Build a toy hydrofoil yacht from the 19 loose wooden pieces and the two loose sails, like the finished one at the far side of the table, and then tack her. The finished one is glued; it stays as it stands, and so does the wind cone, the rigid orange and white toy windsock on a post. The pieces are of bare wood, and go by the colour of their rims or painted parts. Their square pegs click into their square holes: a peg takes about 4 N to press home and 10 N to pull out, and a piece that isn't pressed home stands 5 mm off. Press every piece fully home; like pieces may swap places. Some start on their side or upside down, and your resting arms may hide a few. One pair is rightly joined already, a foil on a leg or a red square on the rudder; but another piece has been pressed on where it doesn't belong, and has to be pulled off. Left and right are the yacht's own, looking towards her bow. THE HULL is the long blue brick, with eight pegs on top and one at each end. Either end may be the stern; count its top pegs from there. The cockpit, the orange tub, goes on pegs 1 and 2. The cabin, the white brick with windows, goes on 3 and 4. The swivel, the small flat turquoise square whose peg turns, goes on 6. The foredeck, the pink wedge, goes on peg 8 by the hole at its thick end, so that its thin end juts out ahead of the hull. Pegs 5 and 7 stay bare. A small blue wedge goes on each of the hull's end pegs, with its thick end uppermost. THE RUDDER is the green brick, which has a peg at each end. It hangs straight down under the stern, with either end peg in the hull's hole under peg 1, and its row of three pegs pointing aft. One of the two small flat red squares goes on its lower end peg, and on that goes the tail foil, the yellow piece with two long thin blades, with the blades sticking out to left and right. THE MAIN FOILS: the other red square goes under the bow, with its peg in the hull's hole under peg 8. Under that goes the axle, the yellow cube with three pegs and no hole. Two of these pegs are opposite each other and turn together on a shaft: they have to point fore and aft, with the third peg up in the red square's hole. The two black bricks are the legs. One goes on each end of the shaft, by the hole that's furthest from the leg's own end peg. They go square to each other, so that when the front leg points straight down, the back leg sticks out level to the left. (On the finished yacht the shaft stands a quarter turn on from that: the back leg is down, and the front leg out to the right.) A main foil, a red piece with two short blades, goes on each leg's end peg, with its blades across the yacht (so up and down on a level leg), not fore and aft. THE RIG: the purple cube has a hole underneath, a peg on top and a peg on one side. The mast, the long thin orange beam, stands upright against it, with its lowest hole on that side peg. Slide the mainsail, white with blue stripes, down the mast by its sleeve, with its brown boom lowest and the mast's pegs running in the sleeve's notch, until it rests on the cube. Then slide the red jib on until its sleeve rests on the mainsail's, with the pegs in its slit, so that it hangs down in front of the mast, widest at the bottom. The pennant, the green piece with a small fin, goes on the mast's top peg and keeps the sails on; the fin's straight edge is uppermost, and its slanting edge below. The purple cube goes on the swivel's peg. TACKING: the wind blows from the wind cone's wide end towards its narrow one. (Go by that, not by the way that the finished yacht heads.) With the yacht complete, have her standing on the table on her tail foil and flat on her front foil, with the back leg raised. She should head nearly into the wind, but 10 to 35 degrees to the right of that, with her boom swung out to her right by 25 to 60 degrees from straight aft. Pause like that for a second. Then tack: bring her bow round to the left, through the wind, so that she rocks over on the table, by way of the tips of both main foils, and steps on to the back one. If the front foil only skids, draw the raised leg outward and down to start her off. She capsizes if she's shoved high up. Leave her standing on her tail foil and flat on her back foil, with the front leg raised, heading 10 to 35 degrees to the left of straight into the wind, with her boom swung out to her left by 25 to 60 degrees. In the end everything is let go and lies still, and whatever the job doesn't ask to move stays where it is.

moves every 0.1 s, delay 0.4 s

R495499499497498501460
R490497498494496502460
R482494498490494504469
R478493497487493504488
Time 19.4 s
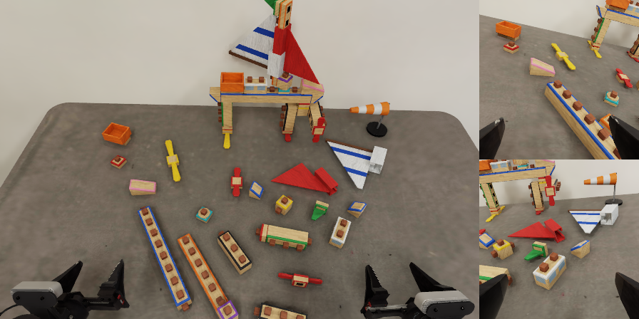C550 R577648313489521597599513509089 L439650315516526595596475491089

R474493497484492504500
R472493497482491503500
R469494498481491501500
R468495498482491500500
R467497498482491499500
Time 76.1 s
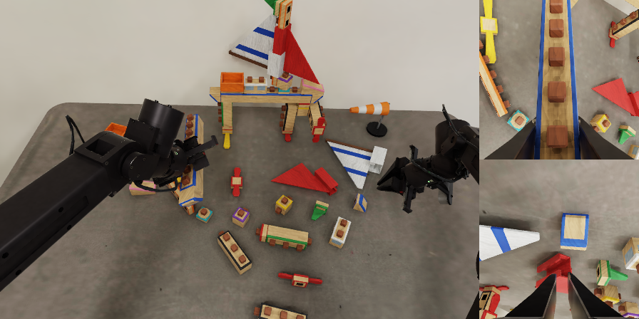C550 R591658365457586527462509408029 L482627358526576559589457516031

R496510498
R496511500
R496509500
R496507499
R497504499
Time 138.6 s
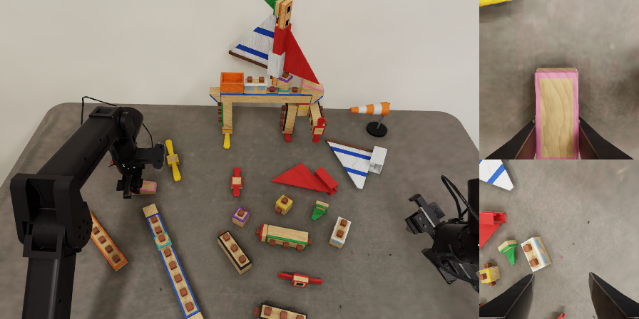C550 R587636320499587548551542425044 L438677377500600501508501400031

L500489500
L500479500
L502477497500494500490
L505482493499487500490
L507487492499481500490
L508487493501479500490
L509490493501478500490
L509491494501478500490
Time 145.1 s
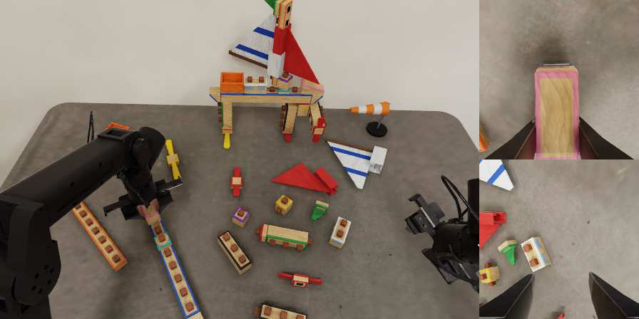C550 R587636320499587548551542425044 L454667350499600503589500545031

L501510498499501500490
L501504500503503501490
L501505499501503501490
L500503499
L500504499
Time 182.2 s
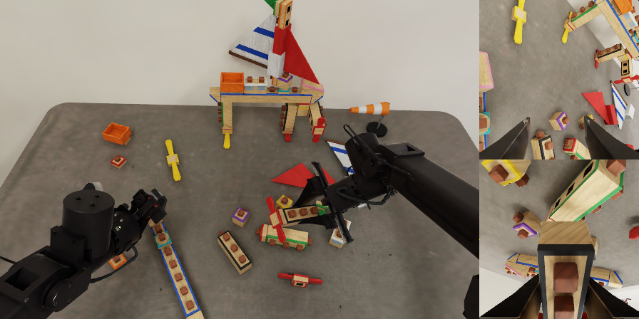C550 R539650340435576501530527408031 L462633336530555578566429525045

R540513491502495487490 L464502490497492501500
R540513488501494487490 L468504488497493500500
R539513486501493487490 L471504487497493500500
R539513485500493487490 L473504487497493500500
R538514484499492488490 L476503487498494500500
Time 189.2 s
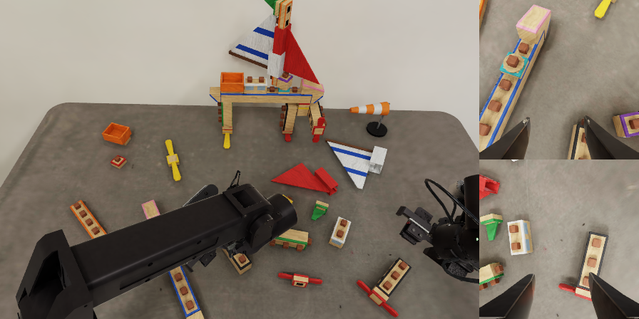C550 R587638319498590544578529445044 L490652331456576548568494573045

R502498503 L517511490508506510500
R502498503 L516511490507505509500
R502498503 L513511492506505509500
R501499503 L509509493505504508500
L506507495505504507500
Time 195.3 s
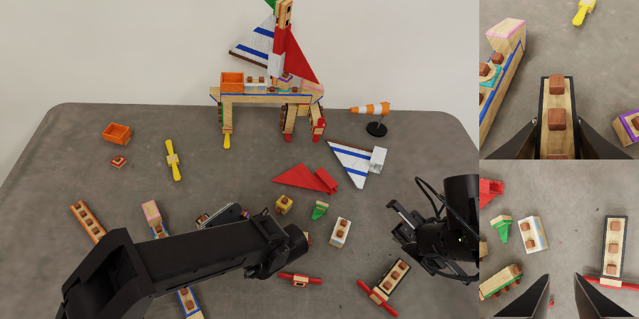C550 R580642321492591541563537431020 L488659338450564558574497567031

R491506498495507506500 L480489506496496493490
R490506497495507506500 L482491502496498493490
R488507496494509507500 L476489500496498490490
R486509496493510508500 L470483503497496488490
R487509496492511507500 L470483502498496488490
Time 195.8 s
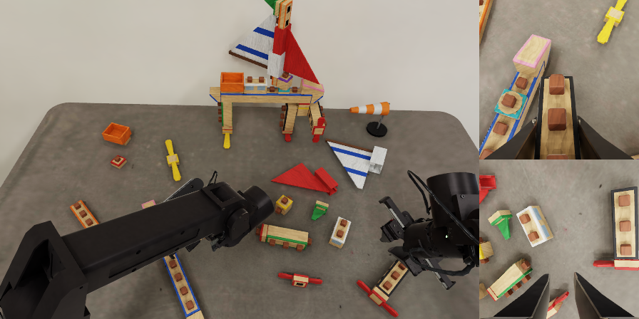C550 R575644321487592536551537422020 L475652341453574549567494574031

R487509496492511507500 L471486498498498487490
R487509496492511507500 L469484497499498486490
R491505496494508505500 L482489500500499490490
R491506496494508504500 L484490498502500490490
R489507495493510504500 L479488494503501488490
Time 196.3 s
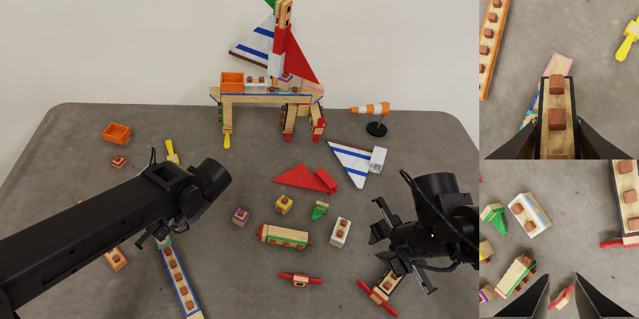C550 R570648320483594530536534413020 L462646340464583542562487578031

R487509494491511505500 L471482494505500486490
R487510493490512506500 L472483493507501486490
R486510493490513506500 L474485490509503486490
R487509493491512505500 L479486492509503489490
R486510492490513504500 L480487491513505490490
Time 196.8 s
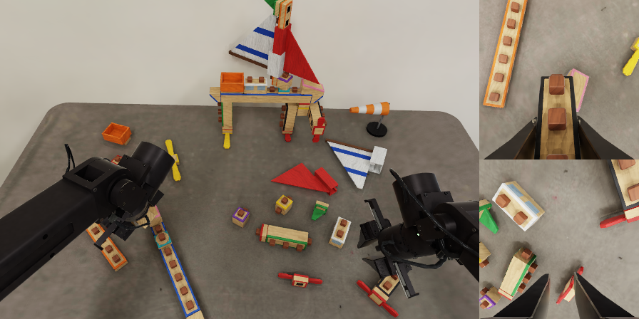C550 R564651319480595524521528406020 L449639337479588543556475579031

R486511491489513504500 L479488489516505490490
R490508493491510503500 L486490494513504493490
R491508493492510503500 L491490497514505495490
R490508492492510502500 L490494495514506496490
R492507493493508502500 L492492496512504498490
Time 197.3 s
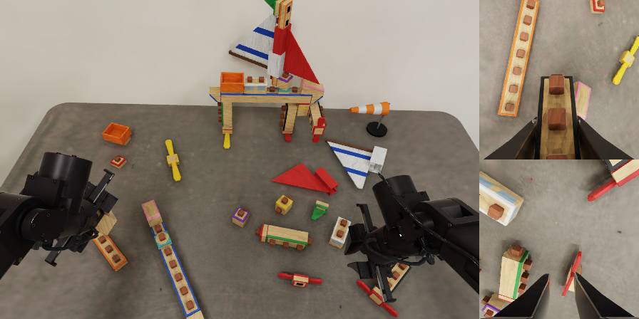C550 R558655317476596515502516401020 L435635330495583555551454573031

R493507493493508502500 L495494499512504499490
R493508493493507501500 L495497499512504499490
R493508493493507501500 L495498499512504500490
R495507495495505501500 L498495502510504500490
R497508496497503501500 L499494503509503500490
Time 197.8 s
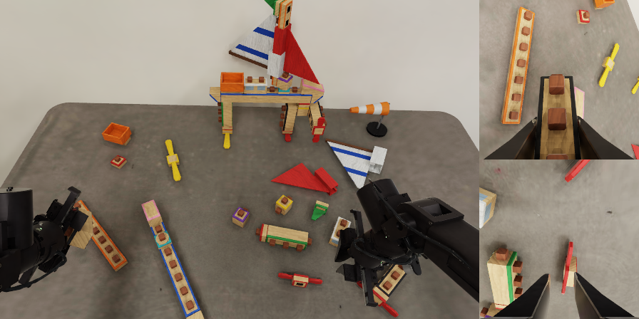C550 R554659315475596509488506401020 L430635325502573568551440562031

R497508496 L499494503508502501490
R497508497 L499495503508502501490
R497508497497501500500 L499495503508502501490
R499506497497501500500 L500493504507502500490
R500503496 L501492504505502500490
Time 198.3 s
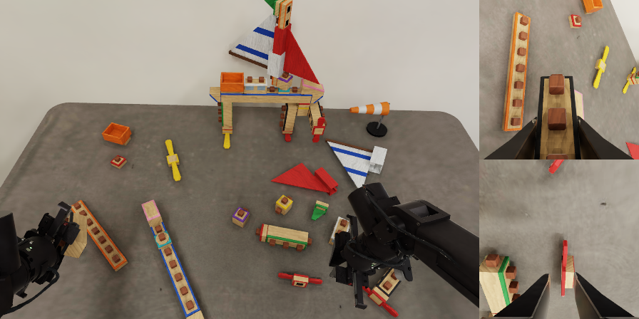C550 R552662315474596507484503401020 L428637323504568574552436556031

R500502496 L501491505504502500490
R500501496 L501492505504502501490
R500501496 L501492504504502501490
R500501496 L501492504504501500490
R501501497 L501493504503501500490
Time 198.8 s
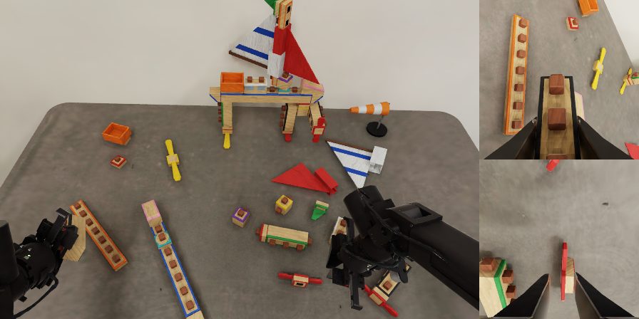C550 R551663315474596506483502401020 L427637323504565576553434554031

R500501497 L500495503
R500501498 L500497502
hold
hold
hold
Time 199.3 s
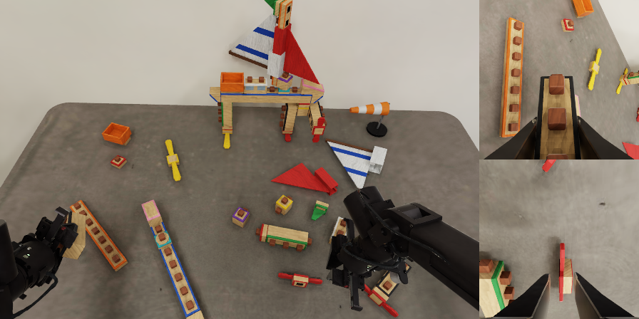C550 R551664314474596505483501401020 L427636324505563578554433551031

R498507501
R497514501
R495519502
R495518504
R495514505
R496511504
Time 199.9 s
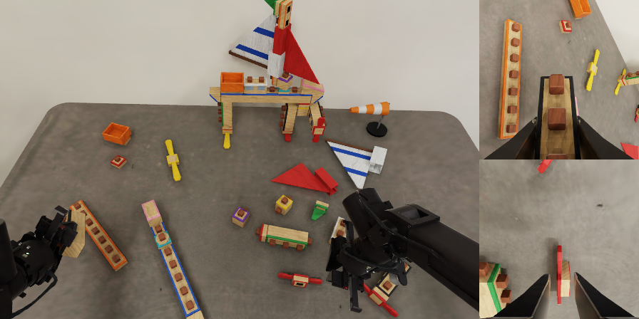C550 R551666313474597504483499401020 L427635324505563578554433551031

R497509503
R497508503
R497507503
R498507503
R498508502
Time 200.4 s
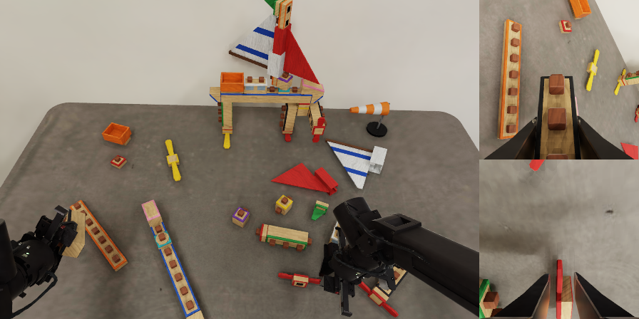C550 R549673314474596504483499401020 L427635324505563578554433551031

R498507502
R499504502501501500480
R500501503501501499480
R500500502501501499492
R501500502
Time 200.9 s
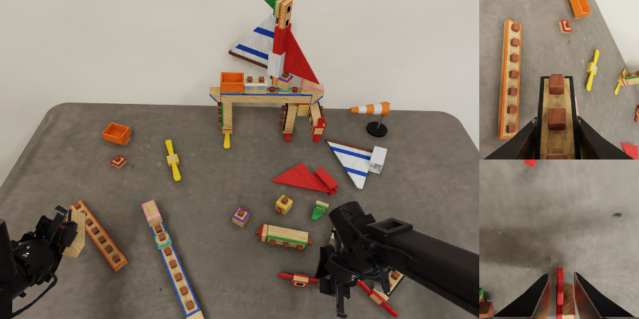C550 R548677314474596504483499401020 L427635324505563578554433551031

R501500502
R501500502
R501500502
hold
hold
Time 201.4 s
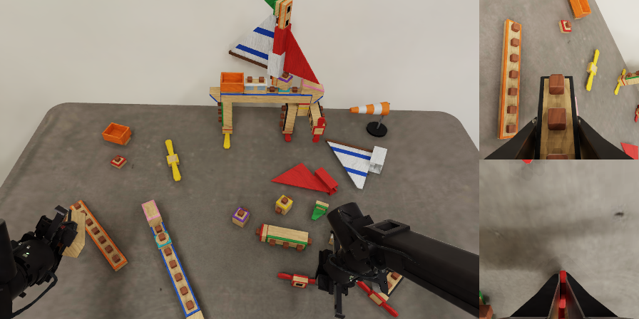C550 R547677314474597505482500402004 L427635324505563578554433551031

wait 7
R501489500 L500495509500501502490
R501479499 L501490518499502504490
R505476499503495502496 L503488528498502506490
R510481497505491502496 L505490533498502508490
R509488498505490502496 L504493528498501507490
R509491498506489501496 L508497527497502508490
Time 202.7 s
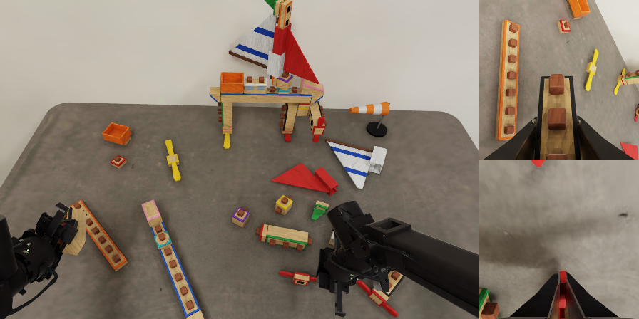C550 R548673316476597507481503402004 L428634327506563577556434550031

R511493498507489501496 L513501528496503509490
R513492500509488501496 L516504530495503510490
R513493501510488500496 L519505528496503511490
R513494503510487500496 L522507525496503512490
R513494503510487500496 L523509523496503512490
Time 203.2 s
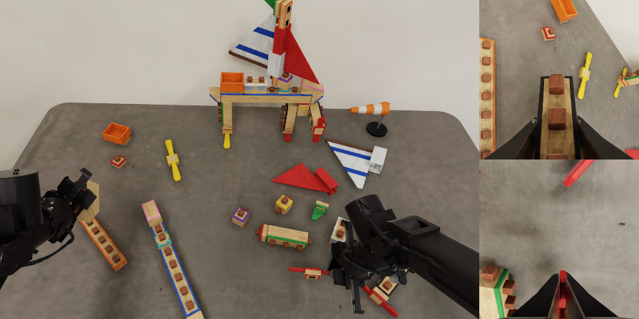C550 R554667316476596514493513401004 L434631342503567574566443549031

R516492508511488502496 L524512518496503513490
R518490512512489503496 L526513514496503513490
R518489515512490504496 L526513511496503513490
R515486521510493508496 L528514507496504514490
R513483527508497513496 L529515504497504515490
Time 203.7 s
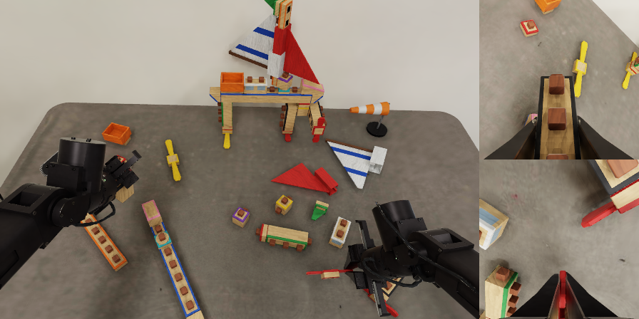C550 R564665317476594525508528404004 L446635354497572570578458546031

R511482529507499515496 L526515502497504514490
R506480529506500516496 L527514500498504514490
R502478529505501517496 L528513498498504515490
R500479527504501516496 L525512496499503515490
R495478527503501517496 L525512494500504514490
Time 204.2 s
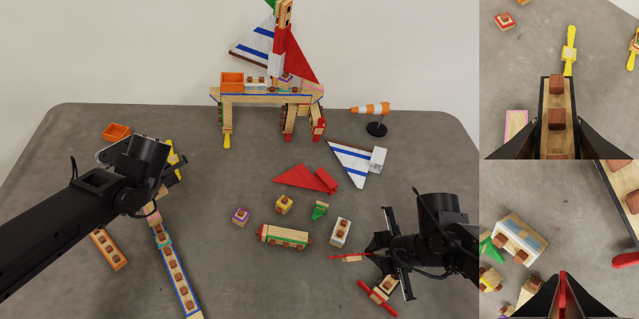C550 R575660327468588536507540409004 L463641358490573567589476539031

R489476529503500518496 L526512492501504515490
R487475528503500518496 L525511492501504515490
R479479526500499516496 L525510491501504514490
R472483525498498515496 L524508490502504514490
R465485524496496515496 L523508489503504514490
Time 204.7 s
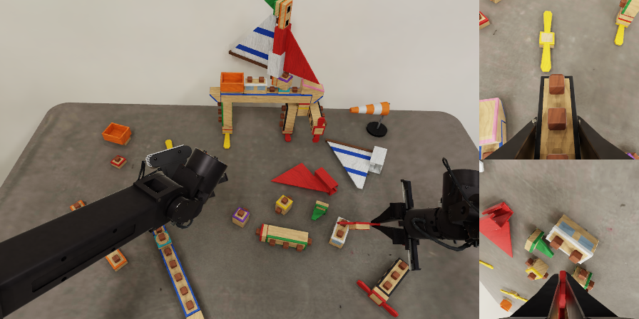C550 R577652341452577542495546411004 L479646356482570569595494530031

R476489514498497511496 L512506493502502511490
R473493511496497509496 L512505492502502510490
R467496512495497509496 L515505491504503512490
R458497514493496510496 L523507487504506514490
R473496509496498508496 L514505492503503510490
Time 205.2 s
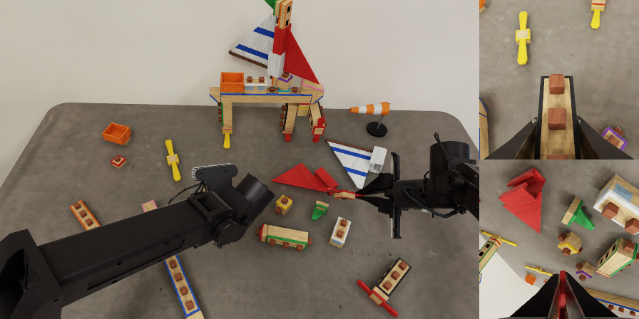C550 R568646353439569540488542410004 L493649351479565573598510520031

R472496507496498507496 L514502492504503510490
R466498508494497508496 L518502489506504512490
R463499507494496507496 L521505486505506513490
R464500504493497507496 L523503487506507514490
R462500503493497507496 L525498489509508515490
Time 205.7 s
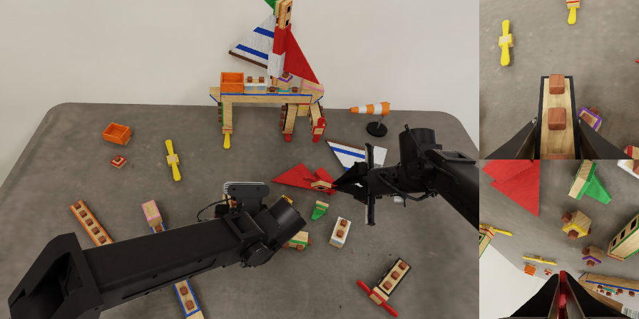C550 R556646358434567534486533407004 L502651348477558578597520514031

R462502501493497507496 L526497487510508516490
R468501499494497506496 L525498486509508514490
R479498499496498505496 L513498492507504510490
R484498495497498505496 L509496496507502509490
R487499491498498505496 L509494497507502510490
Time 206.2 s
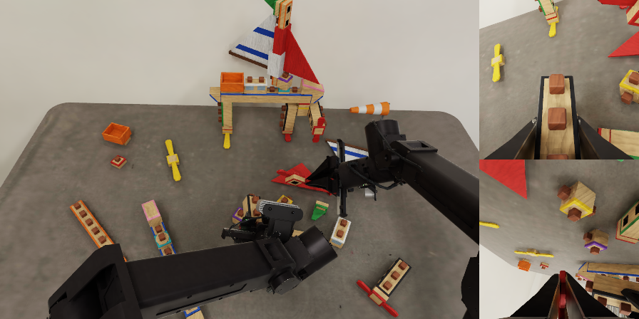C550 R538649361429566523488521403004 L518652339481544588592539501031

R489499492498498504496 L506496497505502509490
R492495495500498504496 L503495501504502508490
R495494498501498504496 L500493505504501507490
R495494498500498504496 L497492507505500506490
R495495498500498504496 L496495505504499505490
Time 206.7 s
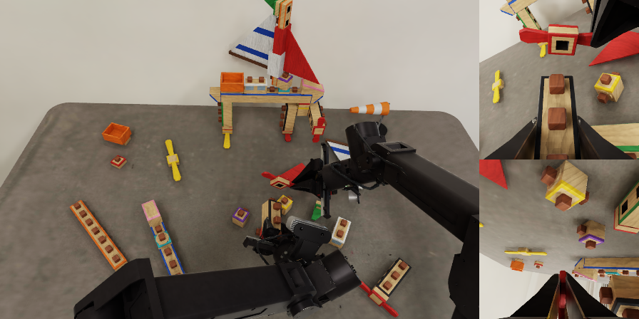C550 R534650360428566521487517402004 L525650336483535592587549497031

R495495498500498504496 L495495505503499505490
R496496498500498503496 L495495505502498505490
R498498499 L494494506502498504490
L494494506503499504490
L495498504502499503490
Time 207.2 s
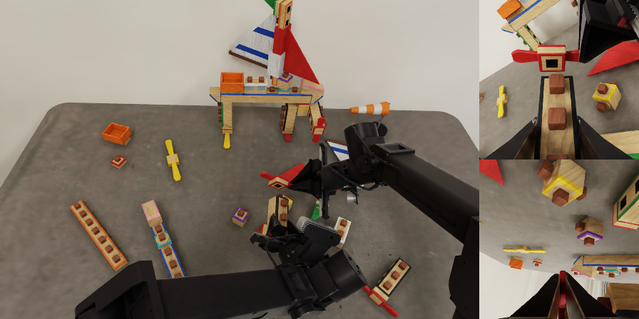C550 R533650360426565520488517402004 L526647338484530594584554497031

L495499502502498502490
L495501501501498502490
L495500501501498502490
L496501501
L496501501
